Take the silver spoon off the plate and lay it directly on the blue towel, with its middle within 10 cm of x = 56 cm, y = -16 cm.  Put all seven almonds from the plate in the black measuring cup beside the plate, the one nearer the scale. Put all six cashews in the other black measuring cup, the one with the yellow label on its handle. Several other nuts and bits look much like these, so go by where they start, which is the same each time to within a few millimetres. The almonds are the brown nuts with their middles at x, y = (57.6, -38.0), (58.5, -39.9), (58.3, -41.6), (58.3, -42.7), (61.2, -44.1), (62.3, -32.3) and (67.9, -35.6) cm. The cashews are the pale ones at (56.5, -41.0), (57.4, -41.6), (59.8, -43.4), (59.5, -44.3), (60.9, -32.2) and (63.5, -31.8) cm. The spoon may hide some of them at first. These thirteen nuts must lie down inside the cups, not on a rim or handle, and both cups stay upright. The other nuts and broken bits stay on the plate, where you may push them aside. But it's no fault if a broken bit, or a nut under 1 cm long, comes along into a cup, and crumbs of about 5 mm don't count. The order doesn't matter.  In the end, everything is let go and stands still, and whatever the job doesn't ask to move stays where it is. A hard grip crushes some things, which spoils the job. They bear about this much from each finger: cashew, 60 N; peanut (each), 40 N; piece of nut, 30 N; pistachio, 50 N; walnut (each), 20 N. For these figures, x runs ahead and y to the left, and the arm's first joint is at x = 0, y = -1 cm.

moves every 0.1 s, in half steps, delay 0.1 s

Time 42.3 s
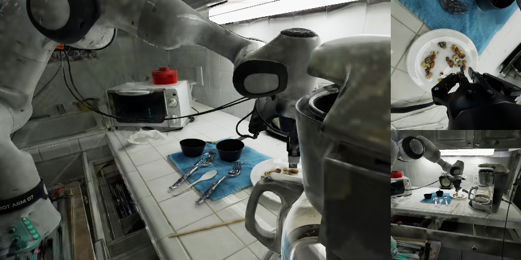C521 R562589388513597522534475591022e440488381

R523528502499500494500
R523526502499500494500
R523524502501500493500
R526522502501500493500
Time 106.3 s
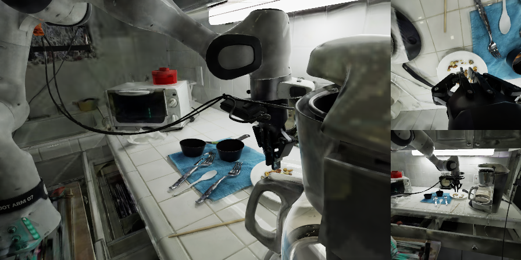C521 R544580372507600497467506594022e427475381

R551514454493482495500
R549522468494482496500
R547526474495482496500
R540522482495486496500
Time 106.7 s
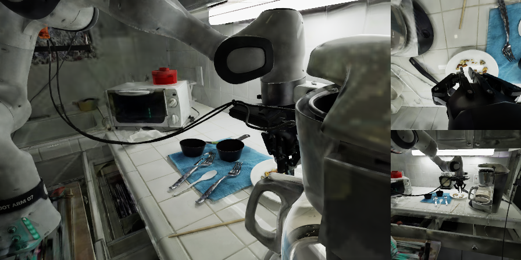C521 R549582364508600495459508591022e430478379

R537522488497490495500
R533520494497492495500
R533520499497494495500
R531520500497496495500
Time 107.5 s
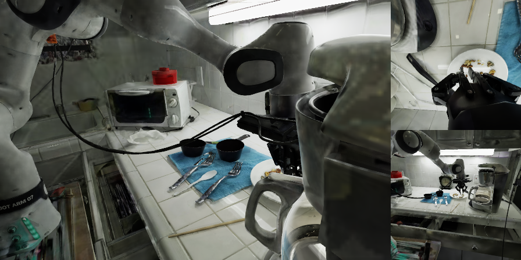C521 R552588362507600494455508589022e435482378

R530512501498498492500
R528508502499498494500
R525506501501498493500
R523504502501498493500
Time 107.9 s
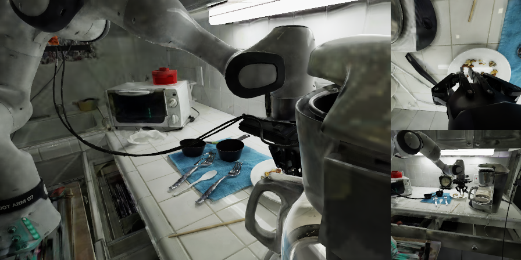C521 R553589362507600494455509589022e436483379

R521502501501498493500
R521502502499498494500
R519502502499498494500
R513504503
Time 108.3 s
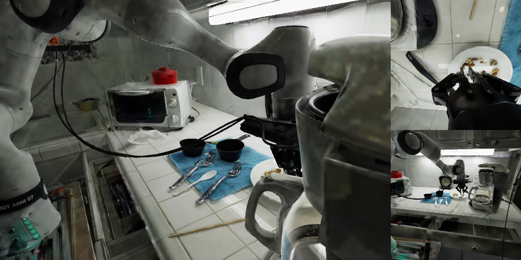C521 R554589362509599494455509589022e436484378

R507502501
hold
hold
hold
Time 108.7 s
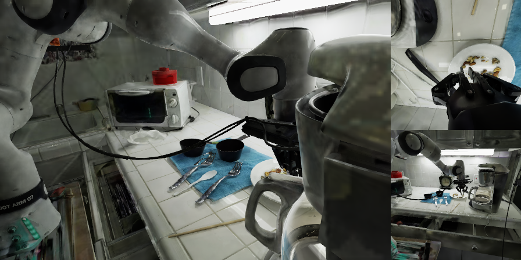C521 R556590362511599494454510588022e437485378

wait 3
R499502498
R501504497
R504510495
R507514496
R508520498
R510522497
R508518498
R509516500
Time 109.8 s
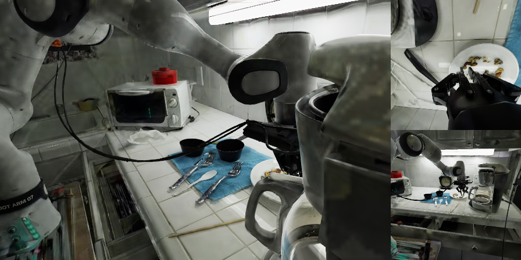C521 R556592362511599494454510588022e438486378

R509516500
R507514501
R507514501
R507510501
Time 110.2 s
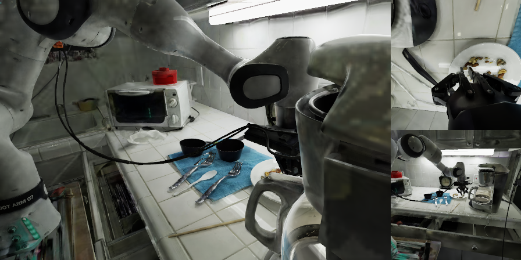C521 R557594362511599494454511588022e439487378

R504506500
R504502500
R504502500
R503502501
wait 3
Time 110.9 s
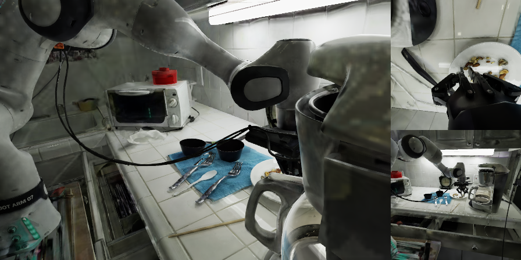C521 R557595362511599493454511588022e439488378

R501504502
R501506502
R500510500
R500512500
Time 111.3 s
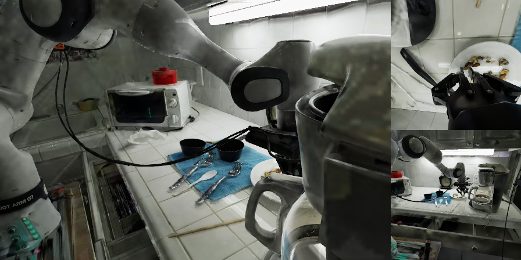C521 R558595362511599494454511588022e439488378

R500510500
R499510498
R499510498500500500477
R499512498500500500477
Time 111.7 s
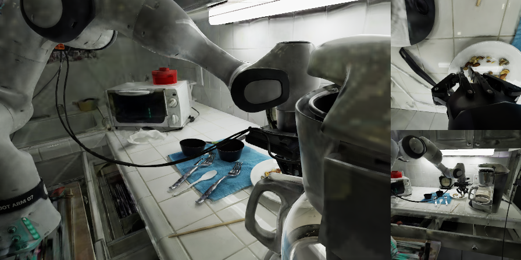C521 R558596362511599494454511588021e440488378

R499512498500500500481
R497512499500500500488
R497512499500500500488
R497512499500500500488
R497510499
R497508499
R497490499
R497472499
R497450499
R496430500
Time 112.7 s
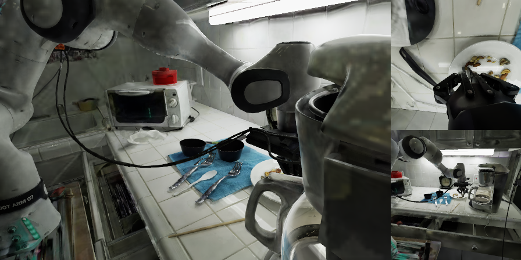C521 R558595362512599494455511588012e439488378

R491430500
R482438500
R477456498499500507490
R477470498499500507490
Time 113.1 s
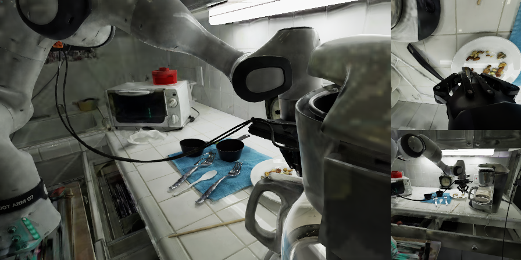C521 R561589362514599494455511589012e438487378

R476478497499500507490
R477482498499500507490
R477482498499500507490
R477482498499500507490
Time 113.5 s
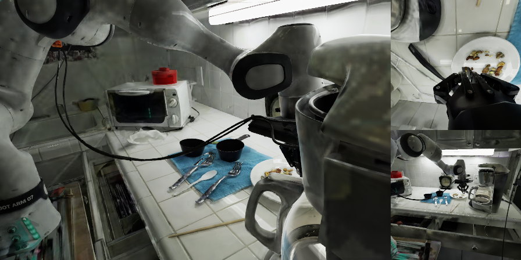C521 R560588362514599495455511589012e438486378

R481482498498500505490
R487484496
R491490496
R493498495
